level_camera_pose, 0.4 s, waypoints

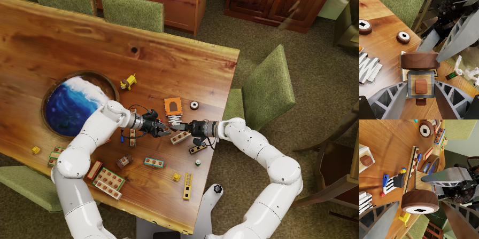R -28 1139 466, -91 36 19, -40 -88 -27, 58. L -69 1154 454, 80 61 -1, 32 -44 -84, 31. Camera 1285, -1 91 41, 100 1 0
R493785366409536519460412473058 L483789363580561499532456416031

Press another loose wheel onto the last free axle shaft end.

R504783368414544525456411507070 L483789363580560499532456416019
